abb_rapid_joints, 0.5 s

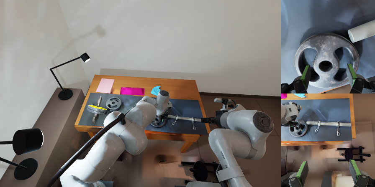R joints -3 -63 -8 -160 -2 126 -6, 353 -354 405, 51 2 -86, 2 -100 -2, 87. L joints -48 45 14 -89 -14 132 -4, 566 -106 37, 0 0 -100, -41 -91 0, 78. Camera -64 44 1097, 65 2 -76, 6 -100 3
T_ROB_R: MoveAbsJ [-2.5,-63.3,-7.7,-160.0,-2.4,126.3,-6.5], vmax, fine, tool0;
T_ROB_R: g_MoveTo 87.3;
T_ROB_L: MoveAbsJ [-47.6,45.1,13.7,-89.3,-13.6,132.4,-3.5], vmax, fine, tool0;
T_ROB_L: g_MoveTo 77.6;

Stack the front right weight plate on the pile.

T_ROB_L: MoveAbsJ [-46.8,49.0,12.6,-88.1,-14.0,135.1,-3.2], vmax, fine, tool0;
T_ROB_L: g_MoveTo 77.4;
